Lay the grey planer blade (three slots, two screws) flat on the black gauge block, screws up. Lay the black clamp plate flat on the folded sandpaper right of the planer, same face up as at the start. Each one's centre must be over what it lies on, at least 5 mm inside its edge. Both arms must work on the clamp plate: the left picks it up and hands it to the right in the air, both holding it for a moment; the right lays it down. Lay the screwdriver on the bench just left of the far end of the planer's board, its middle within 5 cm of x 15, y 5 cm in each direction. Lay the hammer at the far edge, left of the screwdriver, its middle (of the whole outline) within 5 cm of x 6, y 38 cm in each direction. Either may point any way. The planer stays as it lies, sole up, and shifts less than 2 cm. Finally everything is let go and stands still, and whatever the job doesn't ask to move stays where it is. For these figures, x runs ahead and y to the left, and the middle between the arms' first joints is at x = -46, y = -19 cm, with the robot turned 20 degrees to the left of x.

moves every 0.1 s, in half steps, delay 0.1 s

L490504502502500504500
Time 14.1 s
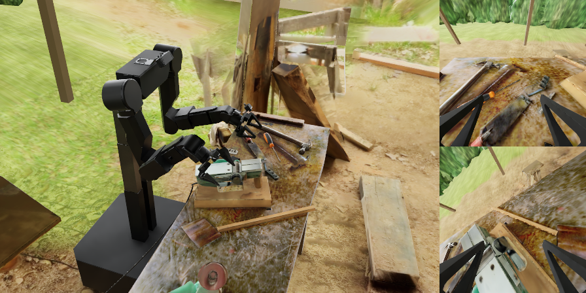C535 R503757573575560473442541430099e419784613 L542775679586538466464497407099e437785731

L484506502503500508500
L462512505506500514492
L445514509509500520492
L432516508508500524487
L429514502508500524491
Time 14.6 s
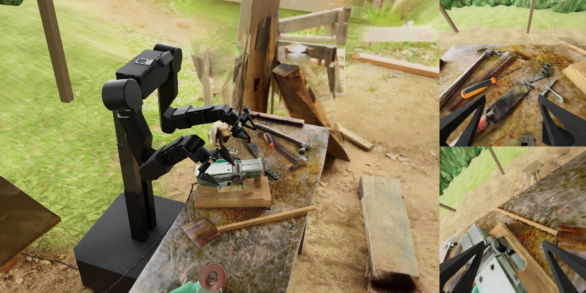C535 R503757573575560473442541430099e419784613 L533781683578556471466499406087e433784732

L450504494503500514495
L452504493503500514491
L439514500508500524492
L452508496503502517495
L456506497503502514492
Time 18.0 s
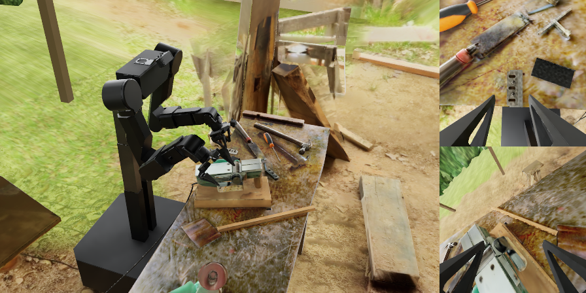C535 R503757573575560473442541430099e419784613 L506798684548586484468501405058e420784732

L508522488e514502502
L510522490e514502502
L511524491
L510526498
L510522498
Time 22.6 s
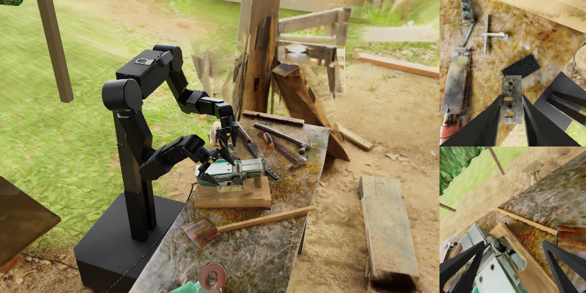C535 R503757573575560473442541430099e419784613 L509795673514586451404499471034e460767761

L513498495501536499490e573450522
L511500500506538497490
L510498490501538499490
L508500491501536499490
L514500494503536497490
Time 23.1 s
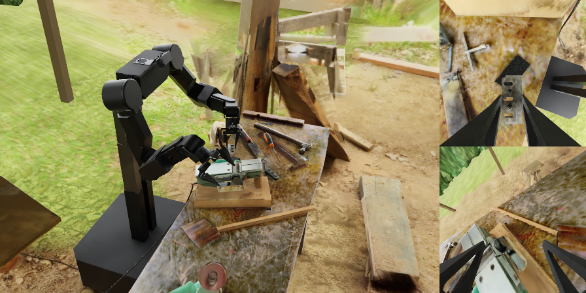C535 R503757573575560473442541430099e419784613 L510794671497586449400500506034e475759762

L513498495501536499490
L513498493501536499490
L511500494503536500490
L511498491500536500490
L511498486500536500490
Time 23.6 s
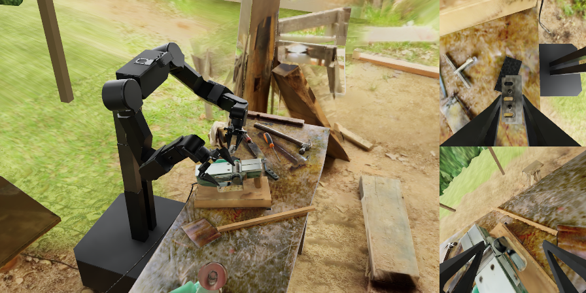C535 R503757573575560473442541430099e419784613 L511794670480587454409500540034e488753757

L508498486501534499490
L504498476500534500490
L502498477497524500490e540478469
L504496481499516501490e531478479
L503496494501510499490
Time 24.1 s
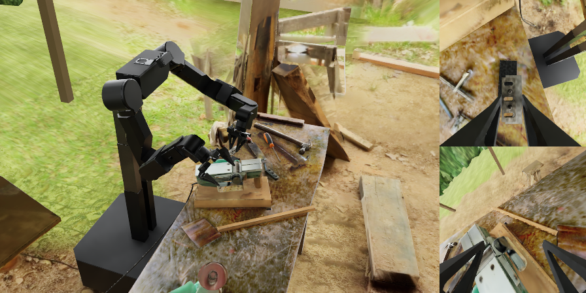C535 R503757573575560473442541430099e419784613 L512795668469587461421499562034e496748751

L501498493
L497498492
L495498490
L495498490
L495498490
L495498490
L497498494
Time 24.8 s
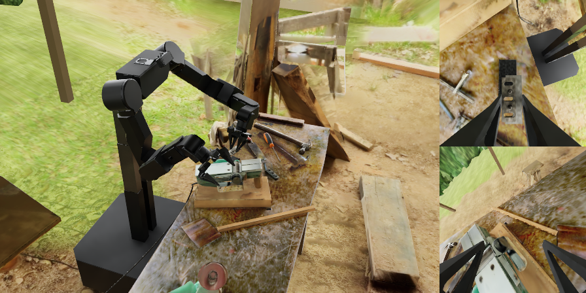C535 R503757573575560473442541430099e419784613 L512795668468586461422499562034e498747750

L497498497
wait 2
L494504492
L490508482
L482516472
L477522472
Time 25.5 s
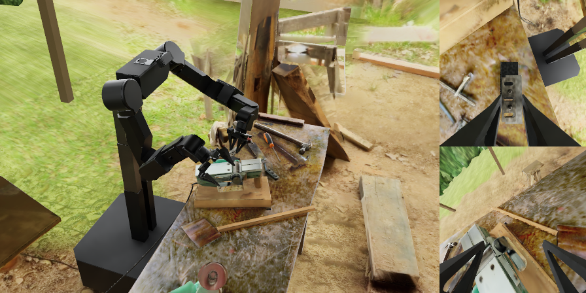C535 R503757573575560473442541430099e419784613 L511796665469587462422500563034e498749748

L475520477e501504490
L488510486e508490500
L491508497
L498506496
L497506494
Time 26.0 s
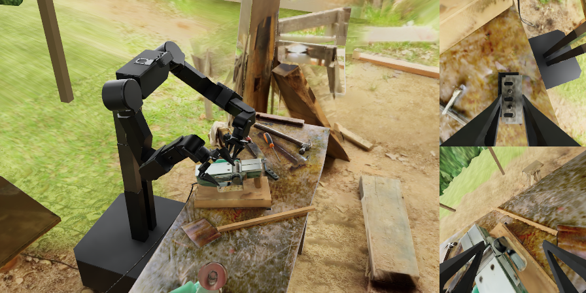C535 R503757573575560473442541430099e419784613 L508800661468587461422499562034e498751746

L494510492e507494498
L491512489e508492497
L492512500
L504506501
L504502501
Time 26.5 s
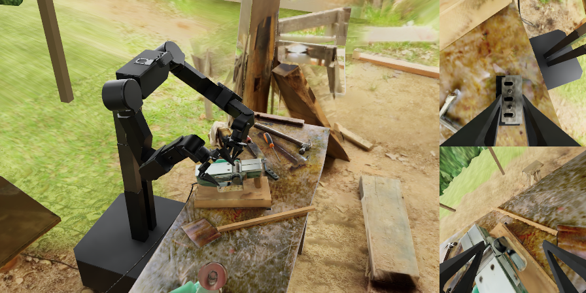C535 R503757573575560473442541430099e419784613 L507803660468587461422499563034e498751745

hold
L500500500500500500514
L500500500500500500512
L500500500500500500511
hold
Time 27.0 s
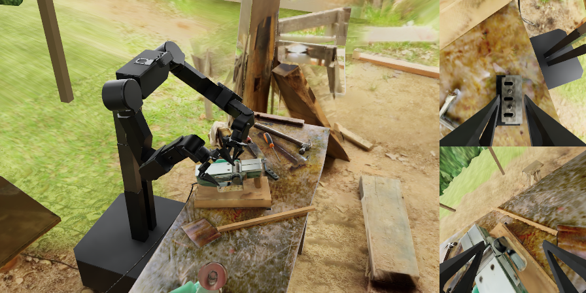C535 R503757573575560473442541430099e419784613 L507803660468587461422499563044e498751745

hold
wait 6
L500492500
L501486501
L509462503
L513442510500498497500
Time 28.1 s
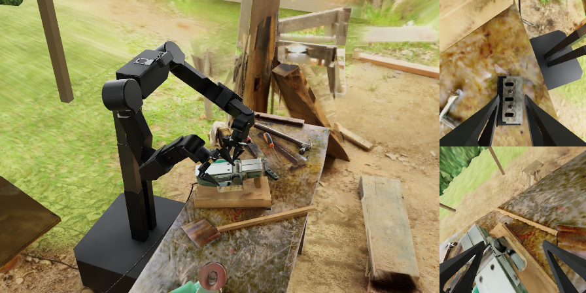C535 R503757573575560473442541430099e419784613 L507799658467585460421498562044e500748746

L529442510500488494500e525448529
L537454513501478496500e515456534
L538478506501472499500
L539490493497468497500
L544496492499464499500
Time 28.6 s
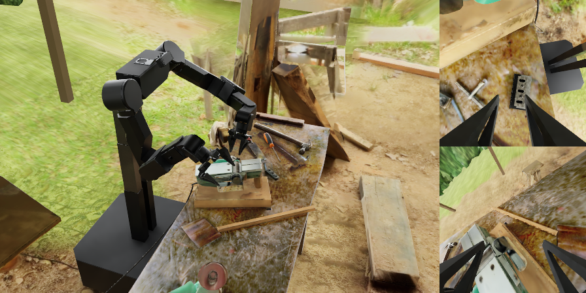C535 R503757573575560473442541430099e419784613 L517791656479585452409501541044e502743749

L541496492497464500500
L539498488496464502505
L541498489496464502505
L539498485496464499500
L536498479494464500500
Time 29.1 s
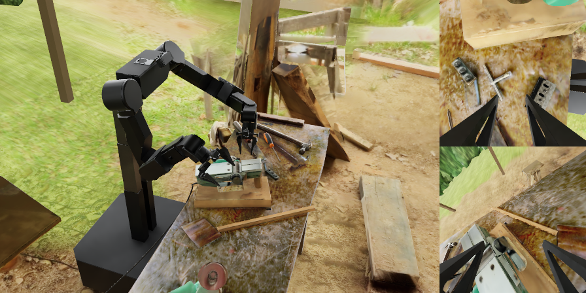C535 R503757573575560473442541430099e419784613 L529791654497585447400502509047e500746749

L532496478493466502500
L535494478494466500500
L538494478496464502500
L535494478496464502500
L532496478494466500500
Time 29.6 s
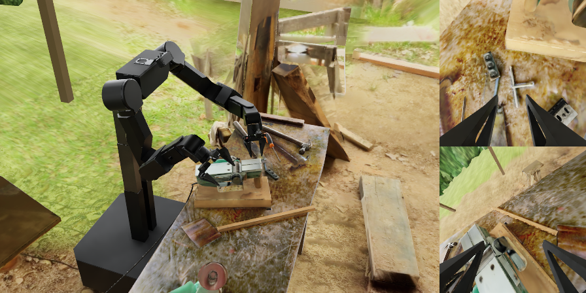C535 R503757573575560473442541430099e419784613 L542790648517583446404501472047e497752744

L528498482494472500500
L518500487496480502500
L517502491499482501505
L517504494499484501505
L511504494497486503500
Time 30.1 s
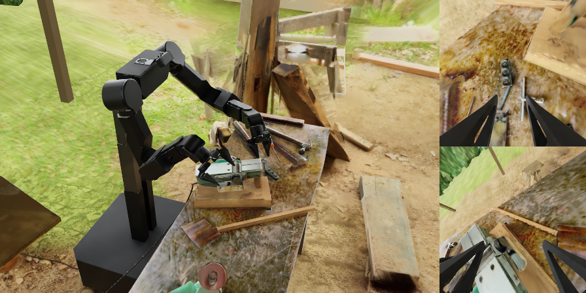C535 R503757573575560473442541430099e419784613 L546789645526581447410501457051e496756739

L514508500500486503500
L513510501500488503500
L514510500500488503500
L514508500500486503500
L510508501500490503500
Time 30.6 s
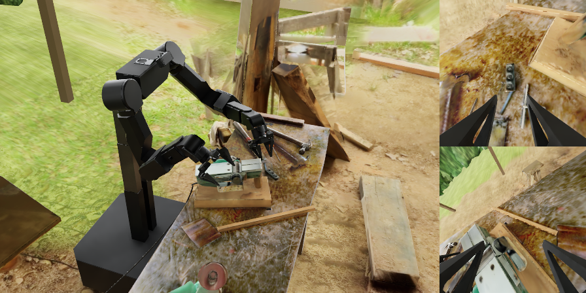C535 R503757573575560473442541430099e419784613 L550788643532580450415500447051e496757736

L504508504
L504510507
L503510508
L503508508
L503508508
L502508507
L502506504
